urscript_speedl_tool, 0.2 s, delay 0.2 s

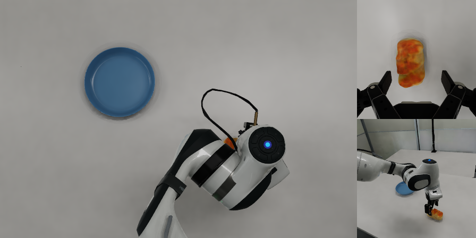R 166 1123 33, 2 100 -1, -14 0 -99, 88. Camera 1195, 0 99 11, 100 0 0

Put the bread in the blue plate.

speedl(in_tool([0.001, -0.001, 0.042, 0.01, 0.02, -0.02]), a=5)
rq_move(0)
